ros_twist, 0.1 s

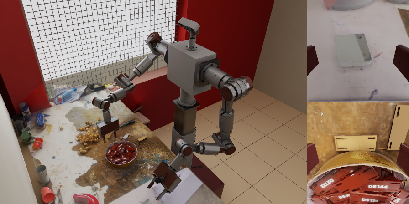R 557 -167 81, 0 0 -100, -99 -12 0, 83. L 544 416 130, 72 1 -69, 0 -100 -2, 84. Base. Camera 997 1127 1316, -44 -70 -56, -85 53 0

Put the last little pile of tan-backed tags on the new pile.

right_twist: {linear: {x: 0.034, y: 0.013, z: -0.085}, angular: {x: 0.04, y: -0.05, z: -0.02}}
right_gripper: {position: 0.084}
left_twist: {linear: {x: 0.000, y: 0.000, z: 0.000}, angular: {x: 0.00, y: 0.00, z: 0.00}}
left_gripper: {position: 0.084}
cmd_vel: {linear: {x: 0.000, y: 0.000}, angular: {z: 0.00}}
